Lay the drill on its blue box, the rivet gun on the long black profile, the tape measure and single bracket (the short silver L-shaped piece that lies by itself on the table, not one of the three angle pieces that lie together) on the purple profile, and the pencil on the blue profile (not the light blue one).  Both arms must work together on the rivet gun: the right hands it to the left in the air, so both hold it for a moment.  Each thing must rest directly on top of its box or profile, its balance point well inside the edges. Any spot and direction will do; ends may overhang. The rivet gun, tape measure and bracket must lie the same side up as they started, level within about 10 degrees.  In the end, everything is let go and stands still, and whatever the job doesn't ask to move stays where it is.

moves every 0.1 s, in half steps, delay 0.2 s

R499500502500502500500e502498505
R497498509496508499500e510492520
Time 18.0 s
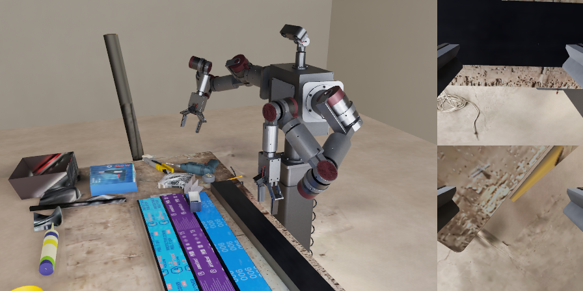C520 R460686808471595488416480550083e481643866 L541686590500600501463499593082e580639562

R497500520492516497500e523484542
R499502533492526497500e533470561
R497500544493532495500e540454572
R493492549491534497500e548438579
R490484552492538499500e554418581
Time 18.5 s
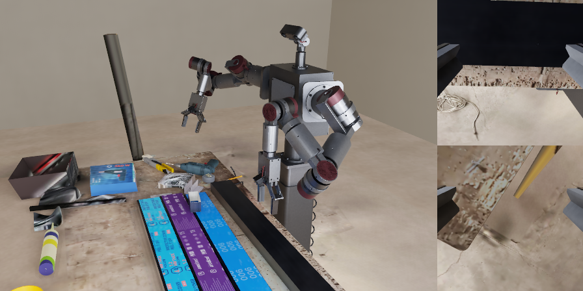C520 R460687813472595488423485562083e486639874 L541686590500600501463499593082e580639562

R489478554494540498500e552394574
R484466545493538502500e550376561
R480458533492536504500e548360545
R482460519495532502500e534346518
R491468501498526499500e516342491
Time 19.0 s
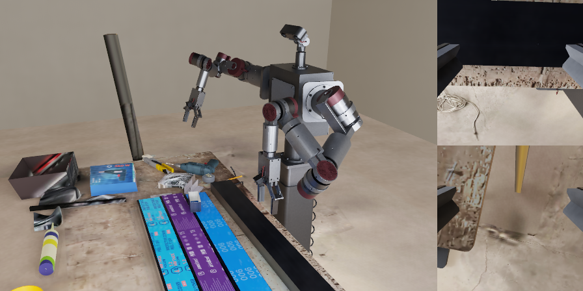C520 R457682823469594489450493586083e497615890 L541686590500600501463499593082e580639562

R490466475496522499500e500344466
R496476452495516496500e485358441
R507486434496512494500e475370423
R516500421494508494500e465388409
R527512414495504490500e460410403
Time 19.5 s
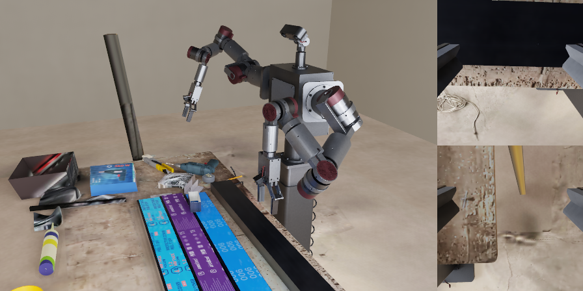C520 R454674819467594491470499595083e500581888 L541686590500600501463499593082e580639562

R535520415494502487500e459434402
R541526421494502487500e464454411
R541526432496500488500e467468420
R533520448497498490500e475480440
R522512468498500495500e486490463
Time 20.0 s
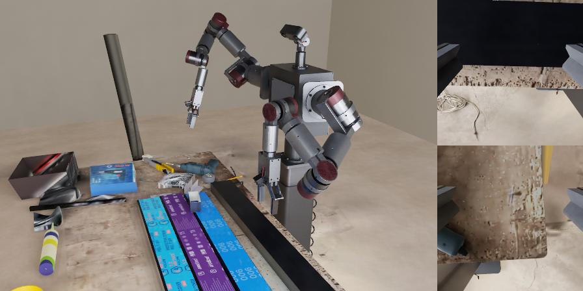C520 R462678796476596486477509597083e491560864 L541686590500600501463499593082e580639562

R509504486e495494485
R505498493
R502496494
R500498494
R500498494
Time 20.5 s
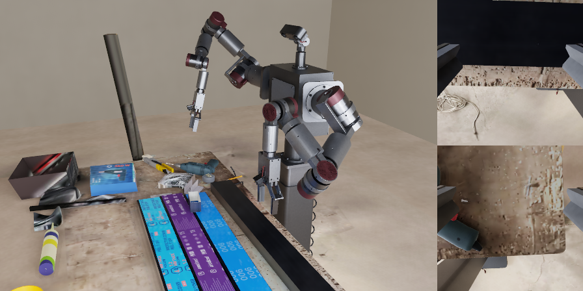C520 R465680791480597485478511597083e487557856 L541686590500600501463499593082e580639562

R502496494
R501498496
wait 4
R496502505504500501500e496500494
R483506513511500504500e488498474
R465512521522502510500e477496447
R449514524531502515500e463500419
R441516517533500520500e456510397
R433516497533500527500e452526374
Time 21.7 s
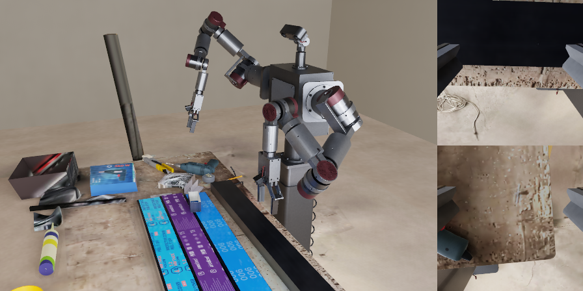C520 R460681793474596495479500598083e484558847 L541686590500600501463499593082e580639562

R437518469530498530500e451546357
R449524435524498534500e455570346
R473532403513498534500e466594341
R503542384502500530500e481612351
R536550371491504524500e499626361
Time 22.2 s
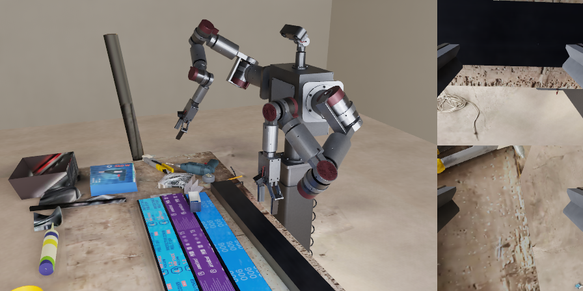C520 R443684785448584517487472595083e473569815 L541686590500600501463499593082e580639562

R566554375482508519500e516632378
R590556390476512513500e531630396
R603552409476516508500e544622414
R603544433478518503500e550608431
R593534453481516500500e547586451
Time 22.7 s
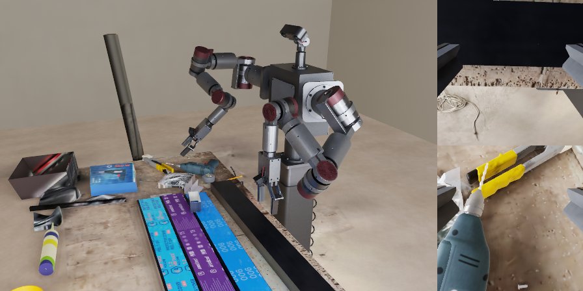C520 R453694756433574513500483599083e474597784 L541686590500600501463499593082e580639562

R574524471487514500500e540564465
R545514486494508500500e526536480
R518506496e509514493
R504502499
hold
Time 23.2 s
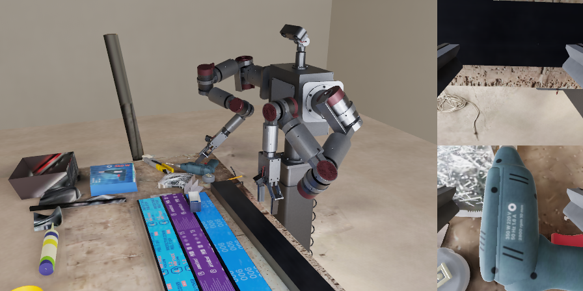C520 R473701745433574511515499599083e484617772 L541686590500600501463499593082e580639562

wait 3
R498502499
R497506501
R497512501
R496518501
R493522502
R495522502498502499500e497528509
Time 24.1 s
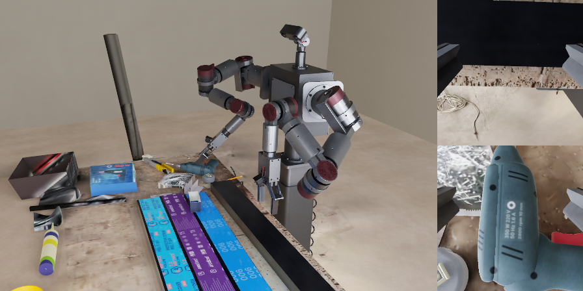C520 R473703745433574511515499599083e485618772 L541686590500600501463499593082e580639562

R495522502e496532511
R495526502
R495524502
R495524502
R497522501
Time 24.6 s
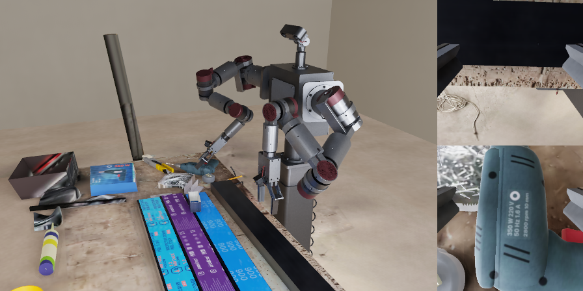C520 R472708744434574510516500599083e485623774 L541686590500600501463499593082e580639562

R497520501
R500516500e502524507
R500514500e504526508
R501510503
R499506502
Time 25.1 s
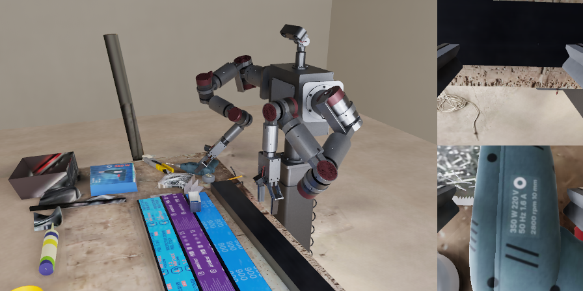C520 R472713744434574510515501599083e485627774 L541686590500600501463499593082e580639562

R500502500500500500460
R500502500500500500460
R500502500500500500460
R498500499500500500460
R498500499500500500460
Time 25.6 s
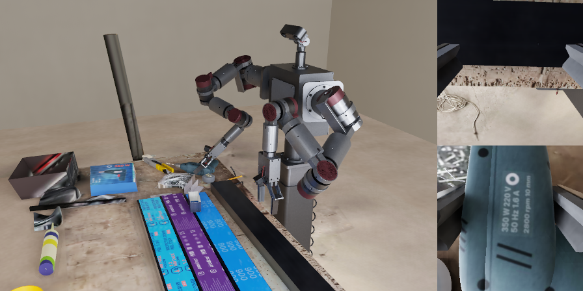C520 R471714745434574511515500599058e485629775 L541686590500600501463499593082e580639562

R501500498500500500460
R500494500
R500486500
R492470497500496500490
R483458494500492500490e481482510
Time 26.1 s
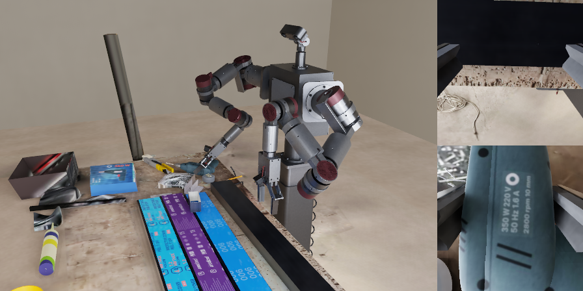C520 R472714745434574511516500599058e485628775 L541686590500600501463499593082e580639562

R464450487499484502490e468470525
R451448482499476502490
R440444478499470502490
R433444478499466502490
R429444479499466502490
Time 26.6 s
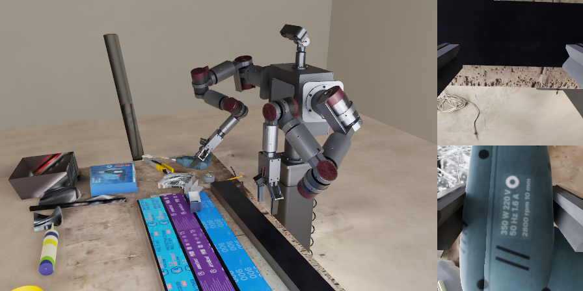C520 R465703741434575500499500600057e478620781 L541686590500600501463499593082e580639562

R429444479499468502490
R430442477497468501490
R432442478497466501490
R431442479497468501490
R429442479497468501490
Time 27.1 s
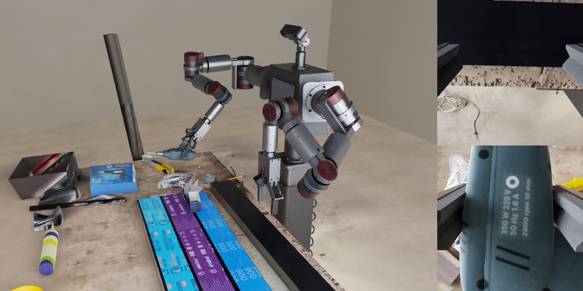C520 R449690734438575478465499594057e466604799 L541686590500600501463499593082e580639562

R432446482497470501490
R438450484496474499490
R454462486496482499490
R469474493497490501490
R484488496
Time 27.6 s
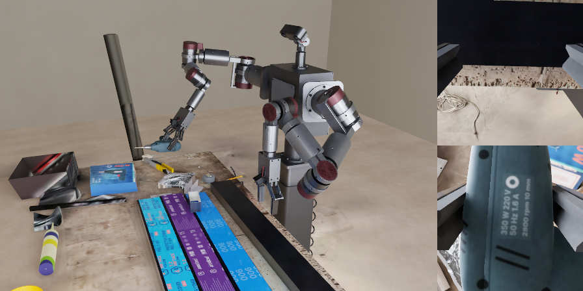C520 R434678729447575461439499580057e462595821 L541686590500600501463499593082e580639562

R494494498
R498496499
R499496497
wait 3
R496496494e500502500
R486492480497498501490e498506493
R471488462e498512487
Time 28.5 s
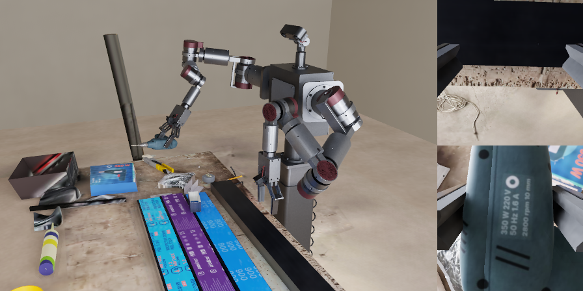C520 R432676728448575459437499577057e462594825 L541686590500600501463499593082e580639562

R459482447495496502490e498520476
R448480437493496502490e497526471
R437480433495496502490e498532463
R430484434495498502490e500536458
R427494442495500502490e503538456
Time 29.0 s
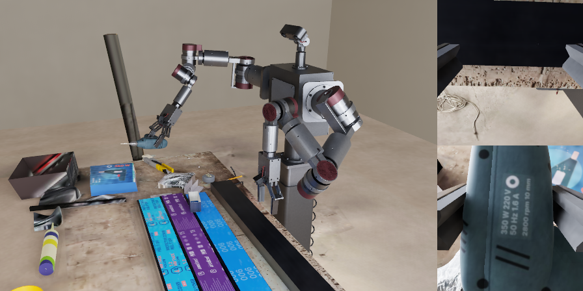C520 R422672719448572455435500576057e461598821 L541686590500600501463499593082e580639562

R422506451e505542457
R422520463e507544458
R425536479e510546461
R431550497499504496490e510544465
R443564505502506494490e512542466
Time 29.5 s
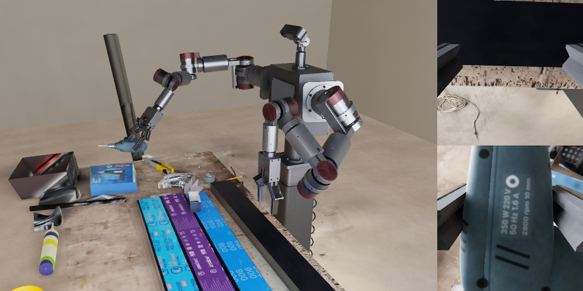C520 R398671705446570453433499575057e463609809 L541686590500600501463499593082e580639562

R454572515505506493490e513536469
R465572519505504493490e512532472
R476566519505502493490e511528481
R488554517504502495490e510520484
R497532509e505512493
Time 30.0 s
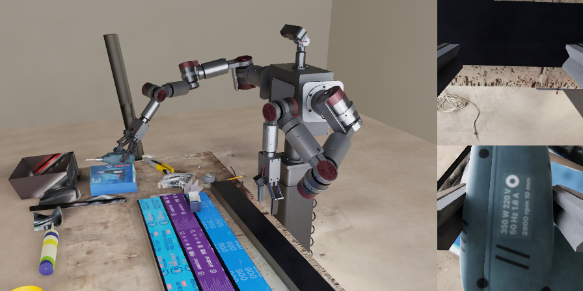C520 R385688709448574458436499577057e465618801 L541686590500600501463499593082e580639562

R499512502e501504498
hold
hold
R501496496
hold
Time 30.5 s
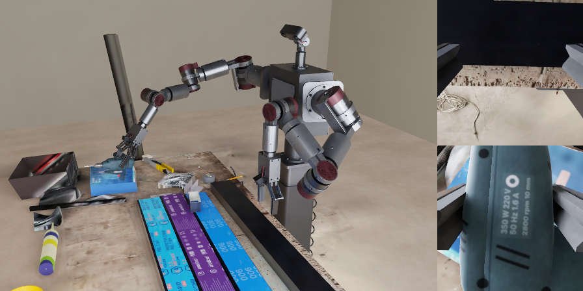C520 R383694711449575459437499577057e466620799 L541686590500600501463499593082e580639562

hold
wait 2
R501504498
R501506496
R505512493
R508516490
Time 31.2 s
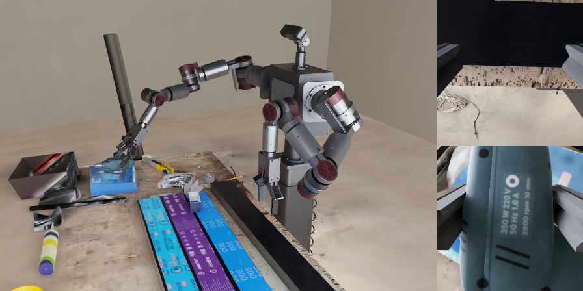C520 R383693711448575459437499577057e466620799 L541686590500600501463499593082e580639562

R510520489
R508522490
R506524494
R506524494
R503520497
